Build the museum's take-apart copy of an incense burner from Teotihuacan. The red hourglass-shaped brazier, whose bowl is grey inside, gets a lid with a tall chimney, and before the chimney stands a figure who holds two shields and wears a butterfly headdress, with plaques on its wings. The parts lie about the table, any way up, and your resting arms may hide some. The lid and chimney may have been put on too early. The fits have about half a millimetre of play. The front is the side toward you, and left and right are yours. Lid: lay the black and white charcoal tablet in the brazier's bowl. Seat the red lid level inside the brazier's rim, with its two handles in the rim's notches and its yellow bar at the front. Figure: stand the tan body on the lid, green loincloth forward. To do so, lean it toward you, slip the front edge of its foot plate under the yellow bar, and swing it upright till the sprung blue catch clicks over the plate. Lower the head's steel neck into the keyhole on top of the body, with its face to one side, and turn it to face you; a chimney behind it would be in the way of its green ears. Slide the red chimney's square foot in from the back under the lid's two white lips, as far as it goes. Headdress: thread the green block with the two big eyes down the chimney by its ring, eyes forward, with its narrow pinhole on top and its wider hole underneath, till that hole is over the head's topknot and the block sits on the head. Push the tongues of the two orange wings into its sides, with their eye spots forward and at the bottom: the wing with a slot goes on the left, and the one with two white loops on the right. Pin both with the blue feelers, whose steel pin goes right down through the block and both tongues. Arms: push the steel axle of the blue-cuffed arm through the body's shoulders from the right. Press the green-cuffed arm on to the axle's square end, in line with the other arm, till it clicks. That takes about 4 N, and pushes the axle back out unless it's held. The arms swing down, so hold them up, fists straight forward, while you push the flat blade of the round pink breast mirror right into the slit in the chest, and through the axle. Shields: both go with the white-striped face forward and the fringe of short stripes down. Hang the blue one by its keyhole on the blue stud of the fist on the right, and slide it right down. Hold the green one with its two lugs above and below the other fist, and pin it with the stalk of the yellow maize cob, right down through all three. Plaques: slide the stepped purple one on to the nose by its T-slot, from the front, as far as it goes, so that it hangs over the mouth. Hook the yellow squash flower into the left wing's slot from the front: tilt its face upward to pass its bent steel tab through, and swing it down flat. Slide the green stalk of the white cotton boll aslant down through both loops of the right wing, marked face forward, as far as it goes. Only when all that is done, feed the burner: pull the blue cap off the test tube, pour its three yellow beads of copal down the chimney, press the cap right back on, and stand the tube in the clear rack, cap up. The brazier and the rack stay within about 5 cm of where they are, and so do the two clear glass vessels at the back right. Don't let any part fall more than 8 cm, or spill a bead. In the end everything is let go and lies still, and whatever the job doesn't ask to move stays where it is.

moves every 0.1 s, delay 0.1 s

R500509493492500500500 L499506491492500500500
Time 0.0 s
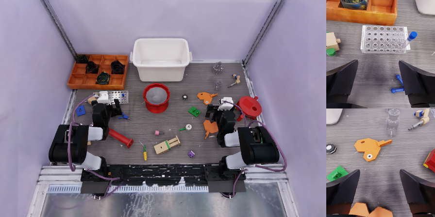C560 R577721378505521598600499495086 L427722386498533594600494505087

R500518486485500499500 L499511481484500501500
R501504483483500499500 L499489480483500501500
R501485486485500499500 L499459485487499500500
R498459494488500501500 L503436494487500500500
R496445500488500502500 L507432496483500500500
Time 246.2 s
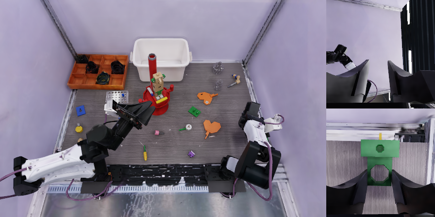C560 R619722333574567500502498400046 L489636334558480579470405498039

R501491502
R503490505
R503490507503500499490
R504489508503500498490
R504490508504501498490
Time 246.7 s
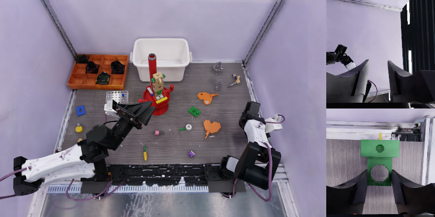C560 R619721332574568499502496400046 L489636334558480579470405498039

R503493505503501499490
R501496502
hold
hold
hold
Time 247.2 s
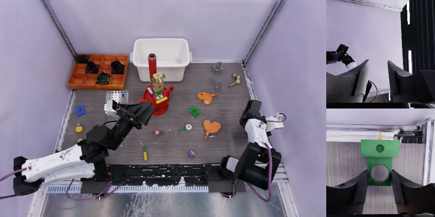C560 R620719334574567500502498400046 L489636334558480579470405498039

hold
hold
R498496519506494499490 L508502503498502506526
R496492537511488498490 L516504505496504511526
R487484560518478497490 L528495513494506517518
R479477578523470496490 L535480519493507519500
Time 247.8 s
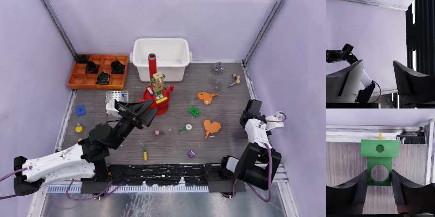C560 R620718338575566507507504400046 L493639336561489578480402502064

R467469587526464495490 L538467529491507518500
R460463588527462494490 L538465535490507518500
R453458583527461492490 L533468542490505515500
R447453578527461492490 L526465544491504511500
R442447570528461491490 L517468537494502506500
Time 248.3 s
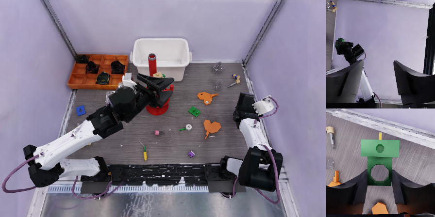C560 R607708366565553554547528416046 L509626354564510576500401513064

R437444563528462490490 L510471530497500502500
R433438554530462489490 L503481514
R429435547531463489490 L499485504
R427431536532464488490 L497487499
R425429528533465488490 L496485499502499497500
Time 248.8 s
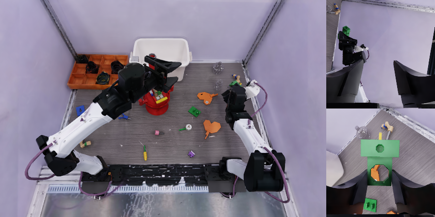C560 R586690385539527588578541453046 L513623361564517575505402518064

R424428516533466488490 L496483500503499497500
R424426508535467488490 L496482500503499497500
R425425496536468488490 L496483500503499497500
R425424488537469488490 L497488501502499498500
R428425476539471488490 L499496501
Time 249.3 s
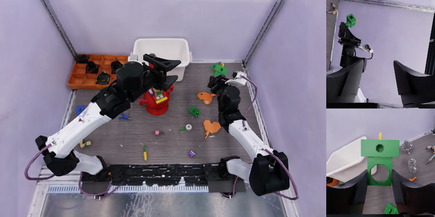C560 R564670391509495600591540494046 L512619361564514575503401517064

R430425468540472489490 L499499502
R435426457541474490490
R440427449542475491490
R447434444540478493490
R453443443537480494490
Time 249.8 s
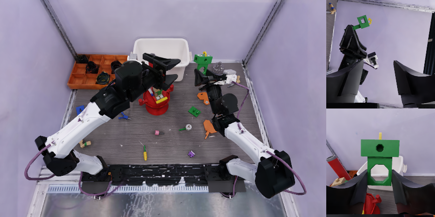C560 R539643381475454585589524538046 L512618361564514575502401516064

R464461452528484495490
R473476461521488496490
R483489473514492497490
R488497481509494497490
R491502487506495497490
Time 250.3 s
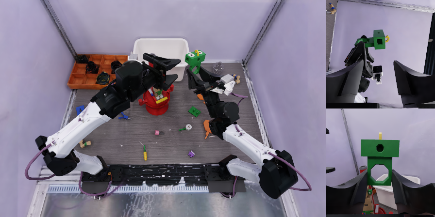C560 R531632372465438571584513552046 L512619361564514575502401516064

R492505489505496496490
R492505489505496497490
R492505490505496497490
R493504491504497497490
R494500493503497498490
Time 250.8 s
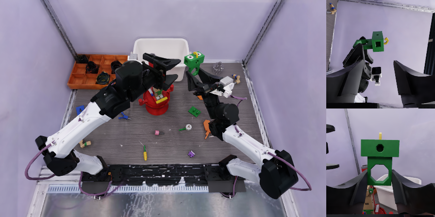C560 R530633370463438569583510554046 L512619361564514575502401516064

R497498496
hold
hold
hold
R501501501
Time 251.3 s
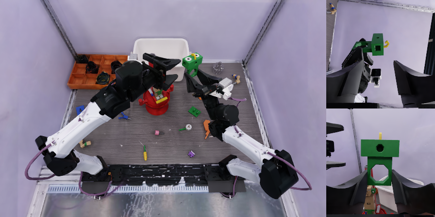C560 R529632368460436566582507557046 L512619361564514575502401516064

R501501501
R501502501
R501502502
R500503502
R500503502
R500503502
R500503502 L508502506499499500490
R500502502 L514504512499498499490
R500502502 L515504512499498499493
R500502502 L514506513
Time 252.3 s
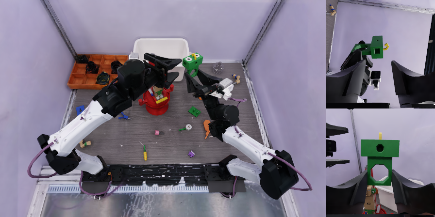C560 R529632368460436566582507557046 L514619363563515576503401517055

L511499512499498498500
L509493512500498496500
L508492510500499496500
L507496509500499496500
L506496509500499496500
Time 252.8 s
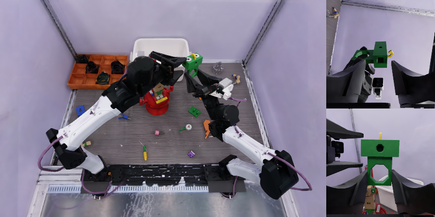C560 R529632369460436566582507557046 L518622368561517577505402518055

L507495508500500496500
L507494508500500496500
L507493507501500496500
L505493504501501496500
L504494502500501496500
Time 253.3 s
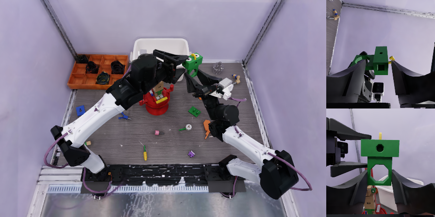C560 R529632369460436566582507557046 L520623371561518578505402518055

L503493500501501496500
L503492499501501496500
L503493499500501496500
L503494499500501496500
L503494499500501496500
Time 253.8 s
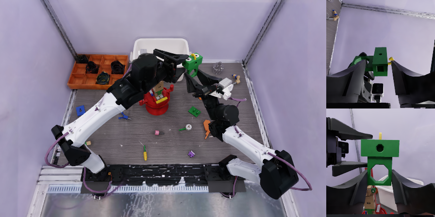C560 R529633369460437566582507557046 L520622372560517578504402518055

L503496499500501497500
L502498499
hold
L501501499
L501502499
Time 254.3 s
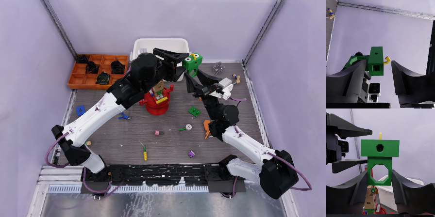C560 R529633369460437566582507557046 L520620372561515578501402518055

L501502499
L501502500
hold
hold
hold
L501499497
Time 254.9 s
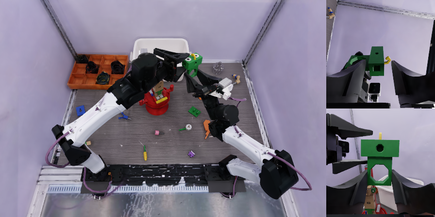C560 R528633369460437566582507557046 L521621372561515578501402518055

L502496495500501500500
L501496496500501500460
L500497497500500500460
L500499497500500500471
L498495499501499499485
L499495499501499499485
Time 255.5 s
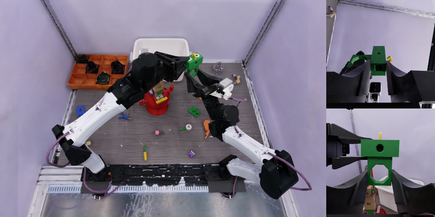C560 R529632369461436566582508557046 L521621371562516577502402519030

L498495498501499499485
L499495499
L498495499
R499501500500500500514 L499496499
R499501501500500500513 L499496499
R499501501500500500512 L498496499
L498496499
L498496500
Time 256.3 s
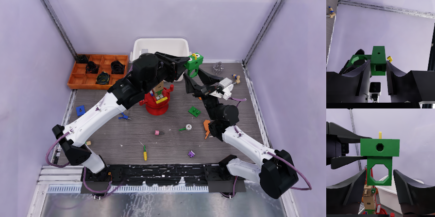C560 R529633369461436566582508557059 L521621371562516577502402519030

L498496500
L498496499
L498496499
L498496499
R504503495 L499496499
R507507490 L499496499
R512515482 L498496499
R516518475 L498496499
R516513475 L499497499
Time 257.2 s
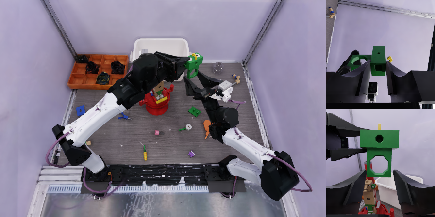C560 R530638366460438567582508556059 L521621371561516577502402519030

R513509478 L499497499
R508504487 L499497499
R504503493 L499498499
R502501497 L499498499
R502500497
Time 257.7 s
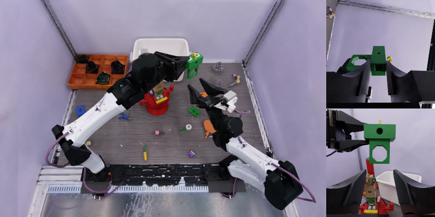C560 R533640361460436566582508557059 L521620371561515577501402518030

R502500497
R502501497
R502500498
R501500498
hold
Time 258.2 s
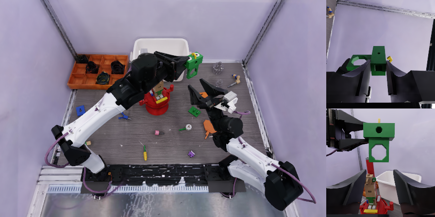C560 R534640361461436566582508556059 L521620371562515577501402518030

hold
hold
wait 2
L501495499511506505490
L502489497522511511490
L497486497536515518490
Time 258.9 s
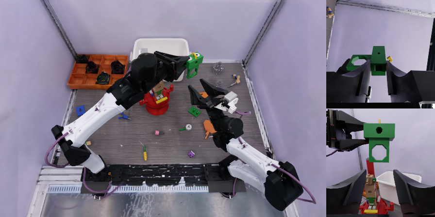C560 R534640360460436566582508557059 L522618370564512576503401512030

L490489499545516523490
L483496502550514525490
L481502505552512527490
L482509508548510525490
L482513510543508523490
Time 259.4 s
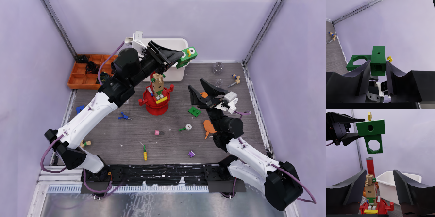C560 R534640360460436566582508557059 L513613373573490568525412460030

L483517511536505521490
L483518511532504519490
L485516508528503516490
L487515506525503514490
L488515505523503513490
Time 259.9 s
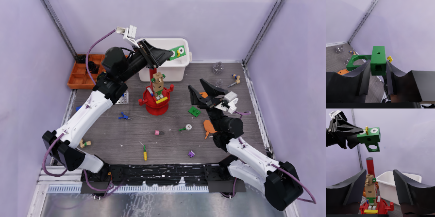C560 R534640360460436566582508557059 L505616378577480560537438431030

L489515504522502513490
L488516505521501512490
L488517505520501512490
R489513512491500492528 L487518505520501512490
R478525524483499485528 L487518506520500512490
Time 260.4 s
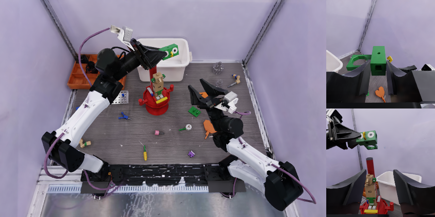C560 R534641360460436566582508557066 L500616380581473553542462417030

R465525536475496476520 L486519505521500513490
R457516543471495471500 L486518504523500514490
R455506539471492469500 L484519505522499514490
R457507531470491468500 L482520506521498513490
R462512517469489468500 L485525506515498510490
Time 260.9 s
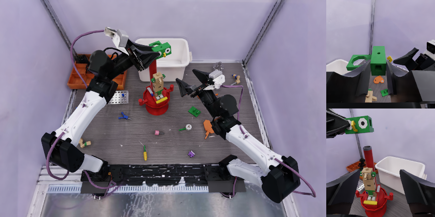C560 R522640375445469577581504559086 L493618382583470546546491411030

R467513507468488468500 L489528507509498507490
R474504498474489473500 L495532506503499505490
R480494493479490477500 L498534506500499504490
R486490491487492484500 L499534506497499504490
R490485492494493490500 L499534506496499504490
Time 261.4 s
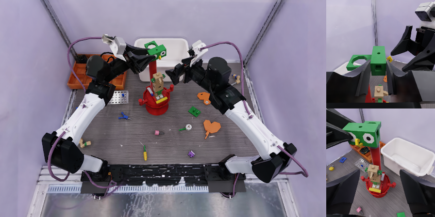C560 R512633379433505574574502567086 L490623382584469544546501411030

R494493493497495493500 L499528505496499503490
R496496494499496495500 L499523505497498503490
R496497496500497497500 L499520505497498503490
R496494496502498498500 L499519505497498503490
R496491497503498499500 L499519505496498502490
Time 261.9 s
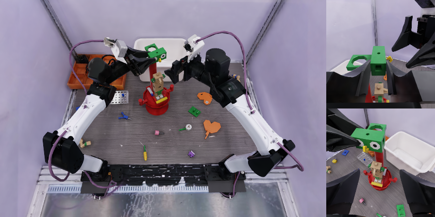C560 R511633378432513572572502569086 L490625382585469544546502411030

R496490498503498499500 L499519505496499502490
R497490498503499500500 L499518505496499502490
R498493499 L499512504497499502490
R499497499 L499507503
L499505503
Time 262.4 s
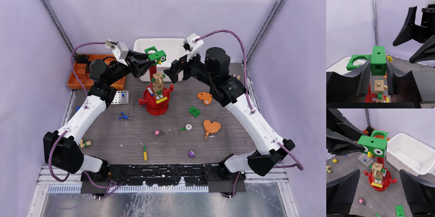C560 R510631377430512571571500570086 L490629383585472545547501412030

L500505502
L500504502
L501504501
L501503501
hold
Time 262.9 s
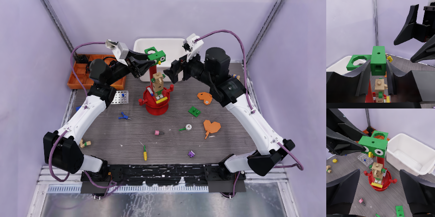C560 R510631377430512571571500570086 L490630383585473546547500412030

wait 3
L501502501
L502504502500501500490
L502507503500502500490
L503508504
L503508504
L503508503
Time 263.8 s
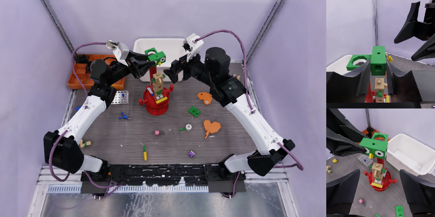C560 R510631377430511571571500570086 L490631384585474546547500412030

L502506502
L502505501
L502503501502503500490
L502502501502502500490
L502502501
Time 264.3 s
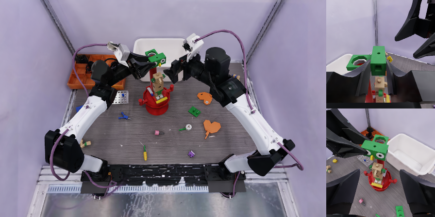C560 R510631377430511571571500570086 L490633384585474545547500412030

L502502501
L502501501
L502501501
hold
hold
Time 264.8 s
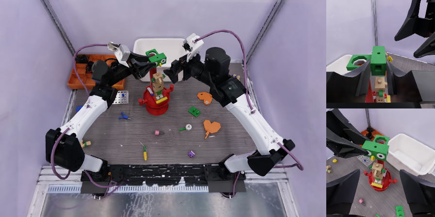C560 R510631377430511571571500570086 L491633384586473544546501411030

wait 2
L501500500
L502500499499498500490
L502501499499497500490
L501500500500496500490
L500500500500496500490
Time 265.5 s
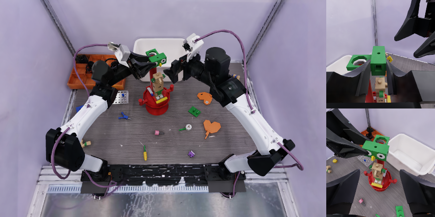C560 R510631377430511571571500570086 L491633384586473544546501411030

L500501499499496500490
hold
L501501498
L500500498
hold
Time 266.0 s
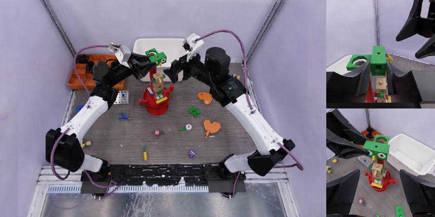C560 R510631377430511571571499570086 L491633385584472547549502413030

hold
hold
hold
hold
hold
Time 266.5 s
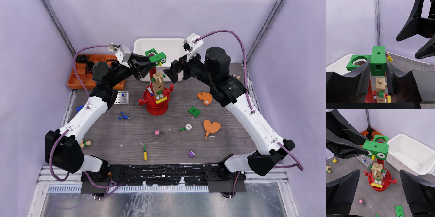C560 R510631377430511571571499570086 L491633384584473548550501413030

L501501499
L501502498501501500490
L501502498
L501502499
hold
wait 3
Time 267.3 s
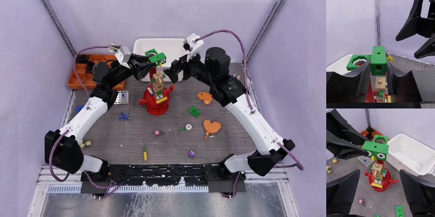C560 R510631377430511571571499570086 L491633384584473548550501413030

hold
hold
L501502500
L501503500
L501504500
L501504500
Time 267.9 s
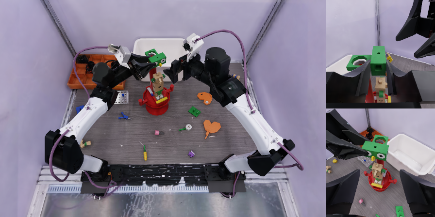C560 R510631377430511571571499570086 L491633384584472547550502413030

L501504500
L502504500
L502504500
L502504500
L501505500
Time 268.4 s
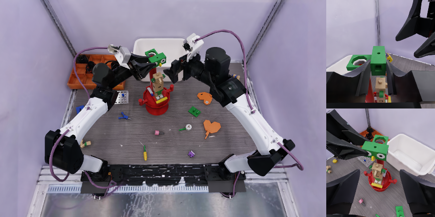C560 R510631377430511571571499570086 L491633384584472547550502413030

L501506500
L500505501
L500500501
L500496501
L500495501
